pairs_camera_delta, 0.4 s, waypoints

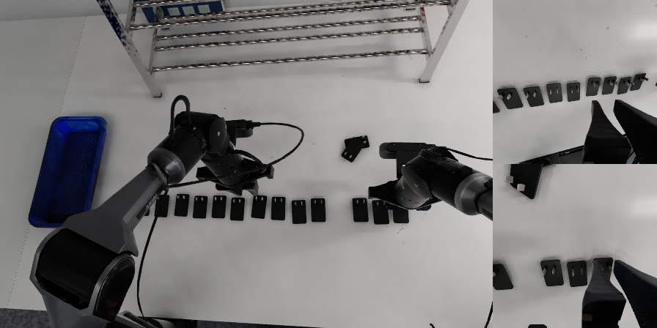R 312 75 800, 17 30 94, 98 1 -18, 26. L 1 47 785, 33 45 83, 94 -4 -35, 26. Camera 823, -14 -39 -91

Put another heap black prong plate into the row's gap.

R: position x=-11 y=-29 z=-38 rotation rx=-0.4 ry=-3.8 rz=-9.9 grip=+1 | L: position x=+0 y=+0 z=+0 rotation rx=+0.0 ry=+0.0 rz=+0.1 grip=+1
